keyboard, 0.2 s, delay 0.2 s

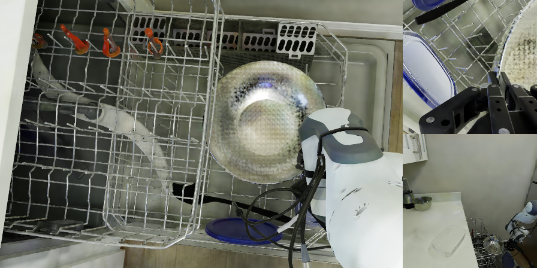R 63 1139 74, -43 89 13, -61 -39 69, 9. Camera 697, -13 98 13, 99 13 0

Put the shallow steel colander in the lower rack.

> a12 f13 w3 x8
